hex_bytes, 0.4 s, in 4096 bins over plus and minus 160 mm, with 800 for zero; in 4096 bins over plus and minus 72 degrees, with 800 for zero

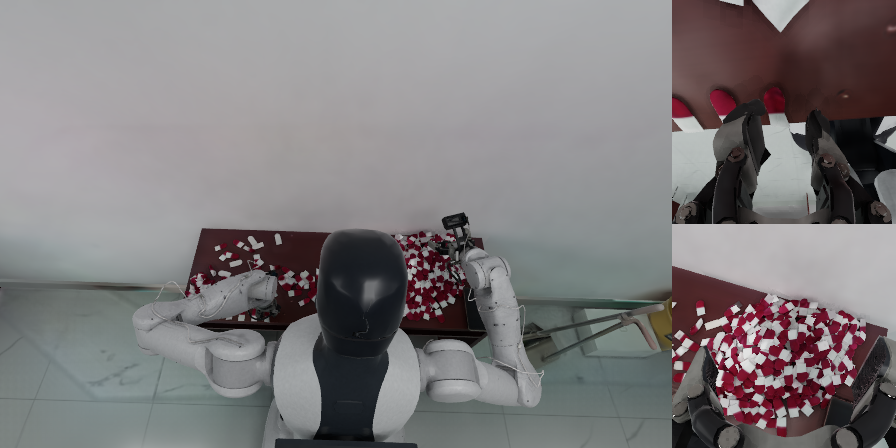R 394 1088 633, -21 57 79, 96 -3 27, 120. L -211 1376 466, 0 100 0, 99 0 -12, 33. Camera 1403, 2 85 53, 100 -3 0

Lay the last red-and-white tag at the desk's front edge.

800800800800800800000A1BB927F17F37F9B8EB8D
